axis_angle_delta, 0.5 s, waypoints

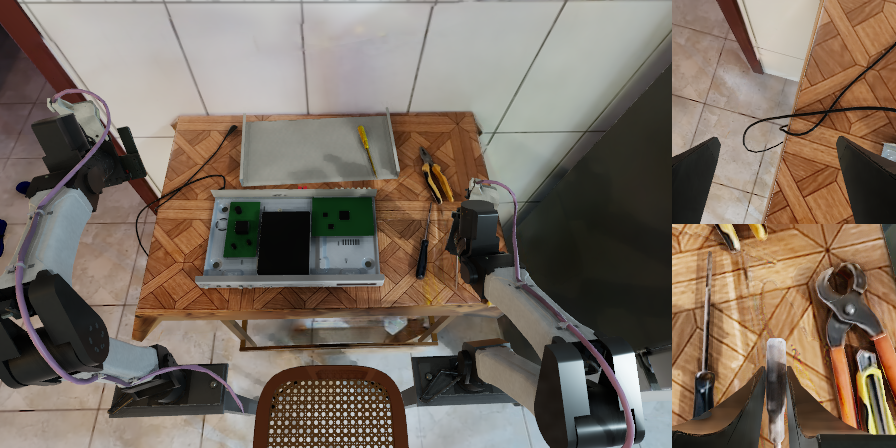R 300 -326 66, 75 -22 -62, -26 -96 3, 15. L 420 428 191, 78 21 -59, 26 -96 1, 87. Camera -85 -13 856, 47 -3 -88, -3 -100 1

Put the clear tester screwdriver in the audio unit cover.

right position: 0.9 0.2 1.8; rotation: 0.17 -0.98 0.04 3.3; gripper: 0.0
left rotation: 0.67 -0.68 -0.28 0.1
